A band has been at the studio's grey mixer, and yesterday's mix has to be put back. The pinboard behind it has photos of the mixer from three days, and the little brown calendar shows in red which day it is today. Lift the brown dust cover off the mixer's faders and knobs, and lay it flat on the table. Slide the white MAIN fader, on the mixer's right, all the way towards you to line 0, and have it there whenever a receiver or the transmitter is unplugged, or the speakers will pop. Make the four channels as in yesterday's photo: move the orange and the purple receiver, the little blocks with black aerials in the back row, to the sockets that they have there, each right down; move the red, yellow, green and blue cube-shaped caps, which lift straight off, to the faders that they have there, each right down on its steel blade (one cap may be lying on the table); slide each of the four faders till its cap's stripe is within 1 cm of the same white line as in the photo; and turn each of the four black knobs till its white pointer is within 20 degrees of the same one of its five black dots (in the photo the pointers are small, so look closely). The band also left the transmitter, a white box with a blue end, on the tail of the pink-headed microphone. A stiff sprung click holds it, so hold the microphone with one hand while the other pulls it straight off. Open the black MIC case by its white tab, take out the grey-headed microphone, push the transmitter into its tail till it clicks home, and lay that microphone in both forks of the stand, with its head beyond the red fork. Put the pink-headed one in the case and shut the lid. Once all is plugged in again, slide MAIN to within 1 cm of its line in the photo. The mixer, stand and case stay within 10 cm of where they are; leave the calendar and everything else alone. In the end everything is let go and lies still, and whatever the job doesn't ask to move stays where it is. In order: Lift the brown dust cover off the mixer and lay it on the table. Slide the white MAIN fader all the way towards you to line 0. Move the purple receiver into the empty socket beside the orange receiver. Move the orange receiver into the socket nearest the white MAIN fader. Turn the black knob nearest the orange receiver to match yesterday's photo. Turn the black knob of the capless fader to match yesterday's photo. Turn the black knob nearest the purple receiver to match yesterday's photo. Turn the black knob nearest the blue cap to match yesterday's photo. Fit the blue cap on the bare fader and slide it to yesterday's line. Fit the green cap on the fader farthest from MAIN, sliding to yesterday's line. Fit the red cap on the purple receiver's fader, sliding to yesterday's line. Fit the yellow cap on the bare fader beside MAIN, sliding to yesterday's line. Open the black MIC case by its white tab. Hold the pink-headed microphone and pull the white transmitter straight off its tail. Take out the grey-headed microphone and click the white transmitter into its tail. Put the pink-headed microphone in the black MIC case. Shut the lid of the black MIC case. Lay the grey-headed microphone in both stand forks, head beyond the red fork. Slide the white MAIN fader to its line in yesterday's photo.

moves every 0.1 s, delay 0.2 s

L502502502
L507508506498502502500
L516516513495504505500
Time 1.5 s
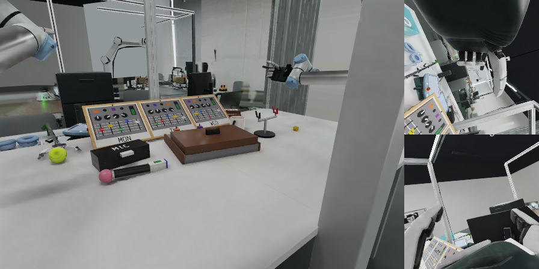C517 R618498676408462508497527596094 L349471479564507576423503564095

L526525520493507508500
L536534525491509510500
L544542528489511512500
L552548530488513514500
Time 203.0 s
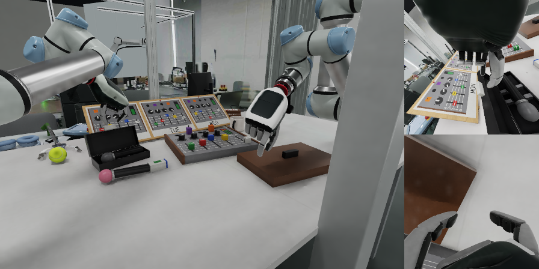C517 R554566421489599509435500424048 L404557474472594521560500580046

L526523490495485491500
L530526486494482490500
L532529482493479490500
L533530478493477490500
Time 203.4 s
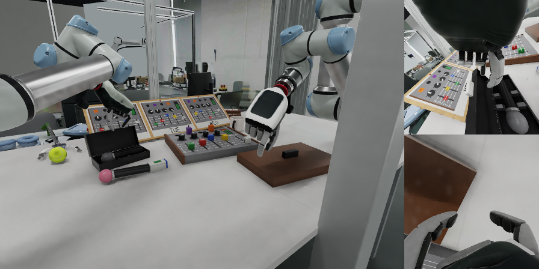C517 R554566421489599509435500424048 L414566470481598509541500591046

L532530474493476490500
L530528470493475490500
L528526466493474491500
L524523464494474493500
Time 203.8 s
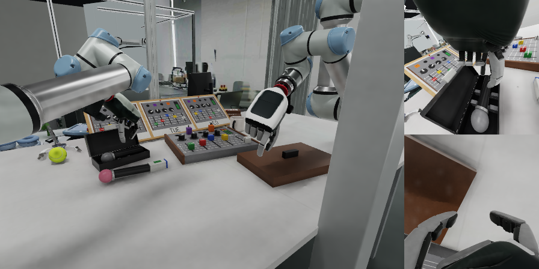C517 R554566421489599509435500424048 L424575462491600497516504599046

L520519462496475495500
L515514462497476497500
L511508462499477499500
L506502464500479501500
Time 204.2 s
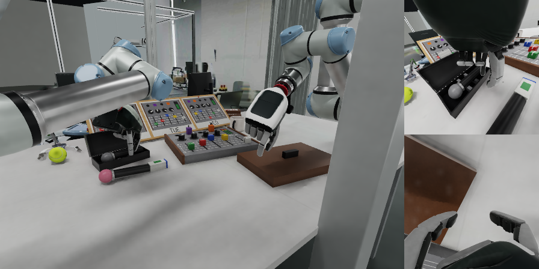C517 R554566421489599509435500424048 L432582448501599490483510598046

L503497466502481502500
L500492471502484502500
L499489475503487502500
L498487479504490503500
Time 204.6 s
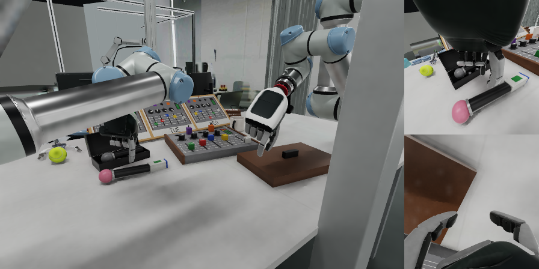C517 R554566421489599509435500424048 L433582436501600492459508591046

L498486483504492503500
L498487488504494503500
L499489492503495502500
L500494495502497501500
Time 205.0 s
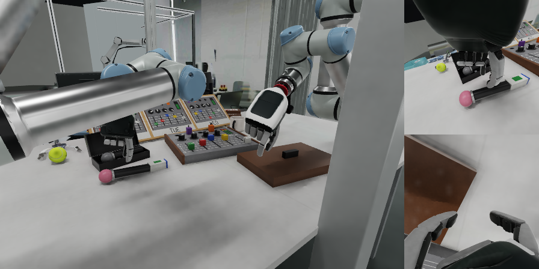C517 R554566421489599509435500424048 L432577429498600496448502585046

L500497498
hold
hold
hold
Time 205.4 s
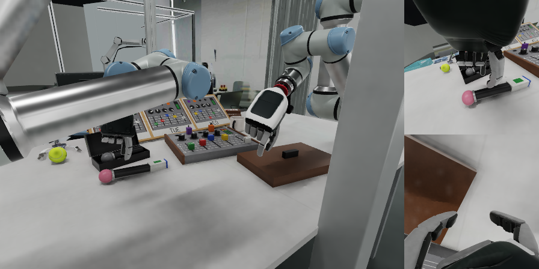C517 R554566421489599509435500424048 L432575428497600498446500584046

hold
L500506500
L499512500
L499511499
L499511499
L500513499
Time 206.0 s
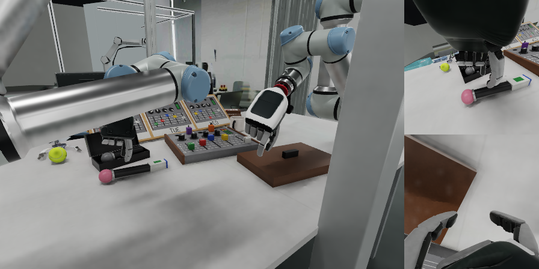C517 R554566421489599509435500424048 L432578428497600498446500584046

L499512500
L499511500
L499513500500501500500
L499511499
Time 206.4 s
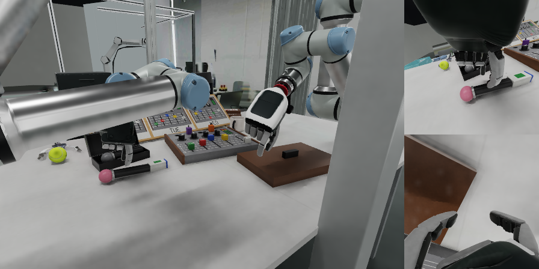C517 R554566421489599509435500424048 L432581428497600498446500584046

L499511499
L499512499
L499511499
L499511499
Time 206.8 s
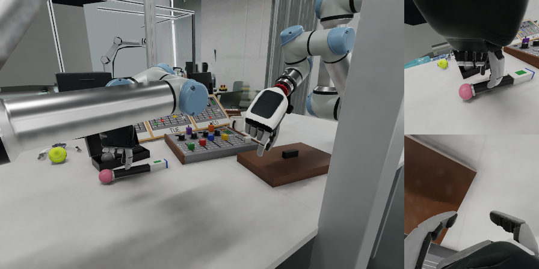C517 R554566421489599509435500424048 L431586428497600498447500585046

L500511499
L500510499
L500508499
L499508500
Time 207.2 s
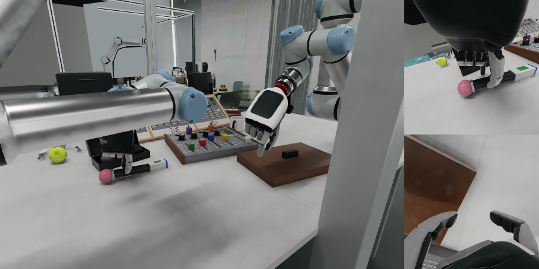C517 R554566421489599509435500424048 L431589428497600498447500585046

L500507500
L500503500
L500501500500500499460
L500501500500500499460
